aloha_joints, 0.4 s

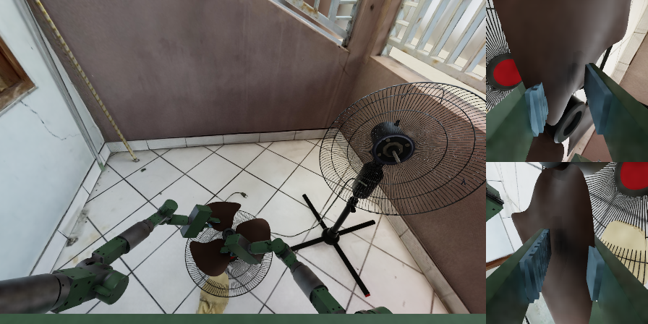R joints 118 -104 -98 -25 52 43 -6, 515 73 214, 19 71 -68, -22 -64 -73, 27. L joints -115 -94 110 -34 -66 40 -11, 654 130 215, 30 -68 -67, 45 -52 73, 27. Torso joints 427. Base. Camera 137 1 1153, 71 0 -71, 0 -100 0
[-2.004, -1.643, 1.924, -0.597, -1.145, 0.704, -0.193, 0.31, 2.051, -1.811, -1.704, -0.441, 0.901, 0.759, -0.107, 0.31, 0.427, 0.000, 0.000, 0.000]

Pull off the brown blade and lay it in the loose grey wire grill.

[-2.107, -1.685, 1.845, -0.332, -1.258, 0.672, 0.039, 0.00, 2.084, -1.818, -1.681, -0.328, 0.955, 0.716, -0.201, 0.00, 0.411, 0.000, 0.000, 0.000]
